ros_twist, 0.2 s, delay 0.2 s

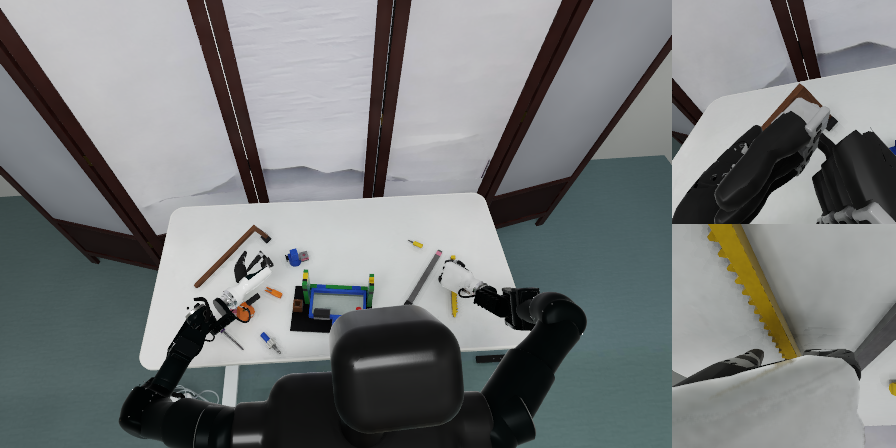R 470 -354 25, 41 -31 -86, 48 87 -9, 35, tips -18 136 187, -13 183 188, -25 143 149, -46 148 144, -68 151 138. L 514 273 158, 93 26 -27, 17 -93 -32, 36, tips 44 114 189, 44 188 194, 49 130 148, 69 134 140, 89 138 129. Camera -104 41 1182, 57 -2 -82, -4 -100 -1

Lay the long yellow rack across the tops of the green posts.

right_twist: {linear: {x: 0.009, y: -0.006, z: -0.022}, angular: {x: 0.00, y: 0.00, z: 0.00}}
right_gripper: {position: 0.034}
right_thumb: {thumb_x: 0.000, thumb_y: 0.000, thumb_z: 0.000}
right_index: {index_x: 0.000, index_y: 0.000, index_z: 0.000}
right_middle: {middle_x: 0.000, middle_y: 0.000, middle_z: 0.000}
right_ring: {ring_x: 0.000, ring_y: 0.000, ring_z: 0.000}
right_little: {little_x: 0.000, little_y: 0.000, little_z: 0.000}
left_twist: {linear: {x: 0.000, y: 0.000, z: 0.000}, angular: {x: 0.00, y: 0.00, z: 0.00}}
left_gripper: {position: 0.041}
left_thumb: {thumb_x: 0.000, thumb_y: 0.000, thumb_z: 0.000}
left_index: {index_x: 0.000, index_y: 0.000, index_z: 0.000}
left_middle: {middle_x: 0.000, middle_y: 0.000, middle_z: 0.000}
left_ring: {ring_x: 0.000, ring_y: 0.000, ring_z: 0.000}
left_little: {little_x: 0.000, little_y: 0.000, little_z: 0.000}
